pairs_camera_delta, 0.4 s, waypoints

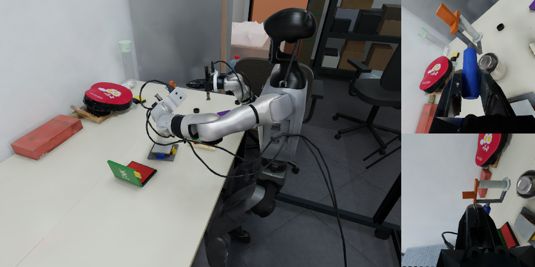R -44 -189 970, -98 0 17, 11 79 60, 1. L -132 -105 934, -5 -27 96, 67 70 24, 20. Camera 627, 0 -82 -57

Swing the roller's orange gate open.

R: position x=-9 y=+22 z=-8 rotation rx=+9.0 ry=-8.5 rz=+0.8 grip=+1 | L: position x=-2 y=+31 z=-30 rotation rx=-1.1 ry=-7.7 rz=-4.9 grip=-12
